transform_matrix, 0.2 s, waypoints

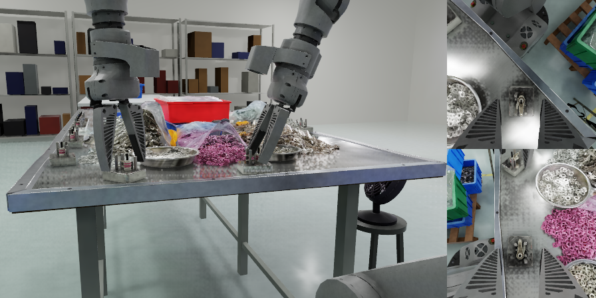R 472 132 39, 8 37 -93, 98 -19 1, 80. L 504 402 38, -6 -5 -100, -64 77 0, 83. Camera -236 492 187, 91 -36 -17, -37 -93 0
right matrix: 0.173 0.982 0.077 0.472 0.909 -0.189 0.371 0.132 0.379 0.006 -0.926 0.039; gripper: 0.080
left matrix: -0.765 -0.641 -0.059 0.504 -0.639 0.768 -0.054 0.402 0.080 -0.004 -0.997 0.038; gripper: 0.083

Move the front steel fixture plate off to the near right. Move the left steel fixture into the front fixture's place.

right matrix: 0.171 0.983 0.073 0.472 0.910 -0.186 0.370 0.132 0.377 0.003 -0.926 0.038; gripper: 0.082
left matrix: -0.765 -0.642 -0.057 0.504 -0.640 0.767 -0.052 0.403 0.077 -0.003 -0.997 0.037; gripper: 0.084
